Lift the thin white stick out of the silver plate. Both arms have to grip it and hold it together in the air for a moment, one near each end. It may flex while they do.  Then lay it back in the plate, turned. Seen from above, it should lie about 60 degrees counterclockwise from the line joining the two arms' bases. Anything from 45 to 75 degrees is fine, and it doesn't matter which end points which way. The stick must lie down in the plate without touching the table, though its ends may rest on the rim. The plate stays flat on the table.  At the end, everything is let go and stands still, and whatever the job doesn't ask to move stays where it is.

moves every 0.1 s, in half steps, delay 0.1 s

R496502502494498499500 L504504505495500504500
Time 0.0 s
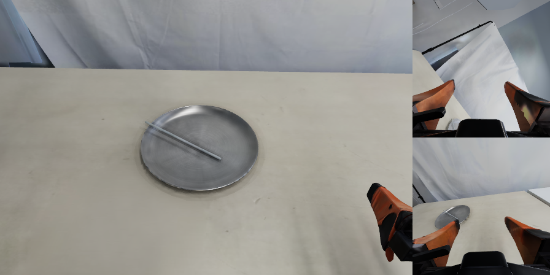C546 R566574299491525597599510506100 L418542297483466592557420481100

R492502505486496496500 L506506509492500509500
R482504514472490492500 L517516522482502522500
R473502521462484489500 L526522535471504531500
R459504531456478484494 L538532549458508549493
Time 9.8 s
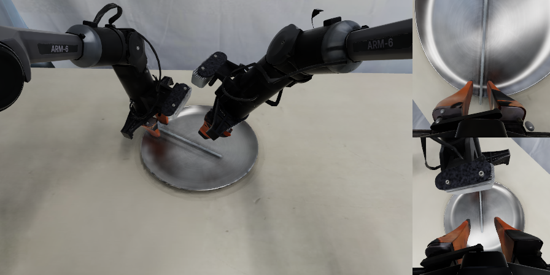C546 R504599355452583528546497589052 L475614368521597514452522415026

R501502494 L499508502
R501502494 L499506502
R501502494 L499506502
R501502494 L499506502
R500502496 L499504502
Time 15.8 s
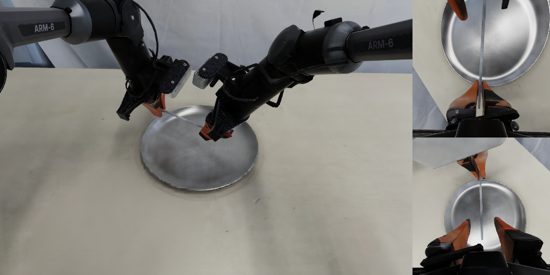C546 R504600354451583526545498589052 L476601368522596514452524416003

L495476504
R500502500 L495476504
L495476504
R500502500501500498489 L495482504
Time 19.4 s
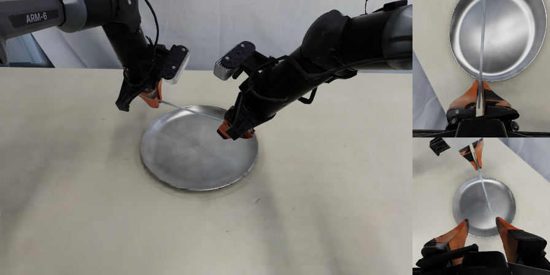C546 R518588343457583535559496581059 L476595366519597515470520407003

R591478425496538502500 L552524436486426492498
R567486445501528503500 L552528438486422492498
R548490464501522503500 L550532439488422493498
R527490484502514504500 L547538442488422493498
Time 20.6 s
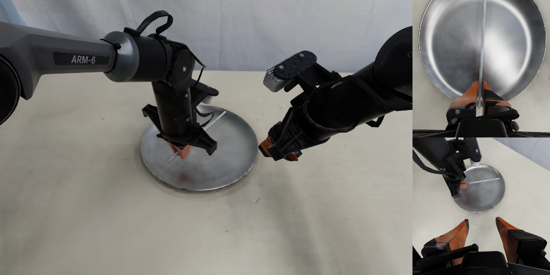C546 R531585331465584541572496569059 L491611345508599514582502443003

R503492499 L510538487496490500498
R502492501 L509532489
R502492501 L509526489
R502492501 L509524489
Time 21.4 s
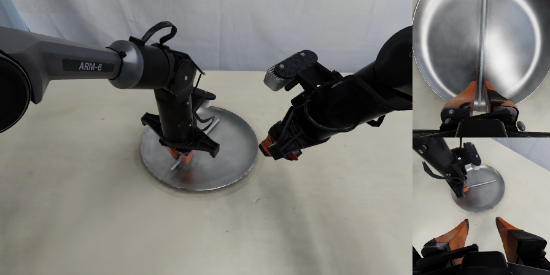C546 R531585331465584541572496569059 L491613345507599514585501447023

L501442479500504500507
L492418467
L484408457
L486428458496504502500
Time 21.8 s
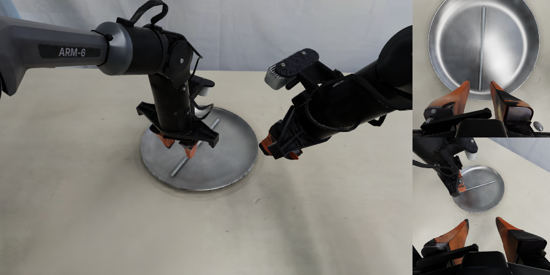C546 R531584331465584542573496569059 L490603343508598515585501448039

L486454461493504503500
L493486470493504503500
L499502478494504501500
L502508485
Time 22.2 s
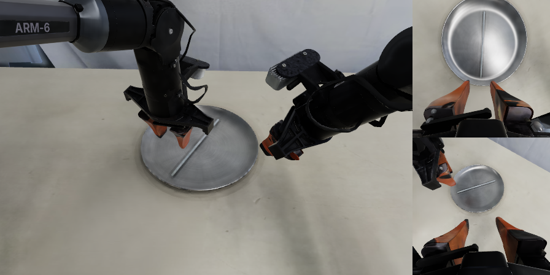C546 R532585331465584542573496568059 L488594340508599514585501448039

L503510488
L505510489
L507508488
L507508488
L505508489
L505508489
L506508490
L507510488
L505510489
L505508489
L505508489
L507508488
L507508488
L506510490
L505510489
L505510489
L506508490
L506508490
L506508490
L506508490
L506508490
L506508490
L505508491
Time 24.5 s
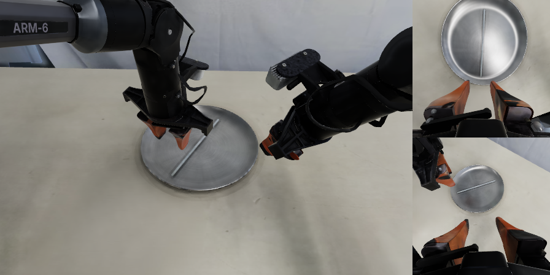C546 R532584331465584542573497568059 L488594339507599514585501448039

L505506491
L503504495
L504504498
L504502498
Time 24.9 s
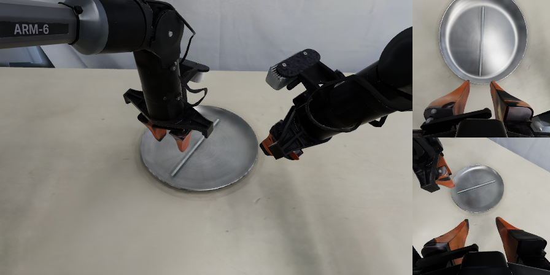C546 R532584331465584542573497568059 L488594338507599513585500447039

L504502498
L504502498
L504502498
L504502498
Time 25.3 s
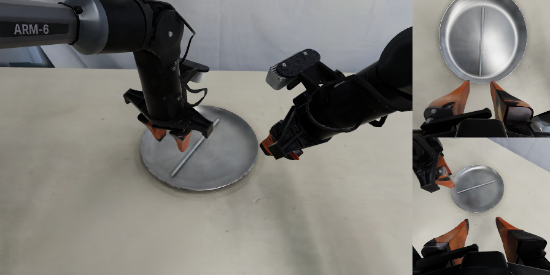C546 R532584331465584542573497568059 L488594338507599513585500447039

L503502499
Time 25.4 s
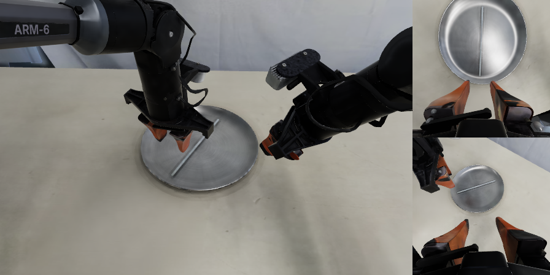C546 R532584331465584542573497568059 L488594338508599513585500447039

done
